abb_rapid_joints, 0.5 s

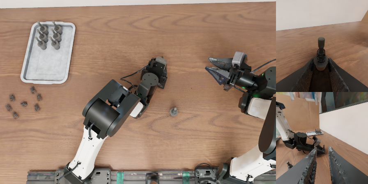R joints -18 104 35 73 -82 3, 359 -199 190, 46 89 1, 89 -46 2, 31. L joints -38 133 54 61 -12 -5, 442 -46 24, 86 -41 -31, -43 -91 0, 26. Camera 24 24 895, 33 3 -94, -1 -100 -3
T_ROB_R: MoveAbsJ [-18.5,103.7,34.8,72.8,-81.8,2.9], vmax, fine, tool0;
T_ROB_R: g_MoveTo 31.1;
T_ROB_L: MoveAbsJ [-37.9,133.0,53.8,60.8,-11.9,-4.7], vmax, fine, tool0;
T_ROB_L: g_MoveTo 25.8;

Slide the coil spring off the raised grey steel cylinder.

T_ROB_R: MoveAbsJ [4.6,112.9,48.8,66.1,-75.6,1.4], vmax, fine, tool0;
T_ROB_R: g_MoveTo 30.9;
T_ROB_L: MoveAbsJ [-24.9,105.6,40.1,47.9,9.2,2.4], vmax, fine, tool0;
T_ROB_L: g_MoveTo 15.4;
